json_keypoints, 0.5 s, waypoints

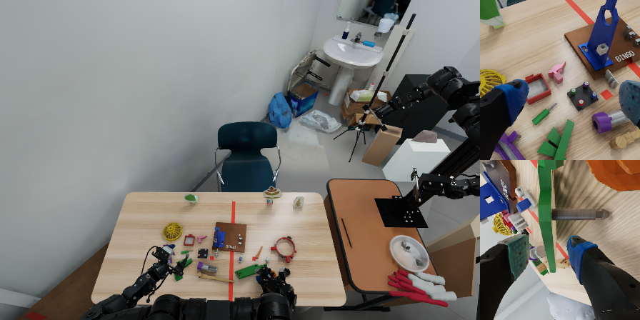R 207 -139 44, 55 59 -59, -62 -19 -77, 28. L 272 207 195, 76 -47 -44, -53 -85 0, 74. Camera -68 -62 1273, 62 0 -78, -1 -100 -1
{"right": {"points": [140.3, -209.3, 114.5, 221.8, -134.3, 62.3, 192.0, -143.3, 25.2]}, "left": {"points": [180.7, 264.0, 247.1, 247.7, 167.2, 194.8, 297.2, 247.0, 194.8]}}

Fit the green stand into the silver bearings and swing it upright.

{"right": {"points": [150.5, -199.1, 104.5, 231.2, -124.8, 51.1, 204.1, -133.2, 17.0]}, "left": {"points": [180.8, 264.0, 247.2, 247.6, 166.8, 194.9, 297.5, 247.3, 194.9]}}
